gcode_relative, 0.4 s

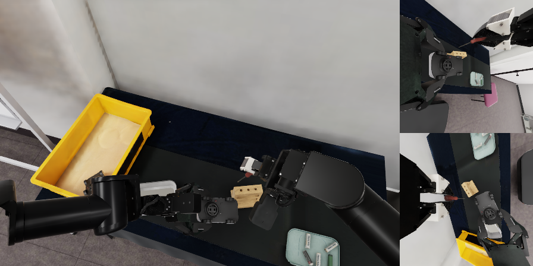R 588 -17 247, 39 23 -89, 7 96 28, 22. L 444 69 191, 37 -63 -68, -93 -30 -22, 76. Camera 179 20 1058, 51 17 -84, 31 -95 0

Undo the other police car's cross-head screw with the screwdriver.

T1 G91 G1 X-43.8 Y-10.8 Z40.4 A13.6 B7.3 C-15.5 S0.0
T2 G91 G1 X0.0 Y0.0 Z0.0 A0.0 B0.0 C0.0 S35.7
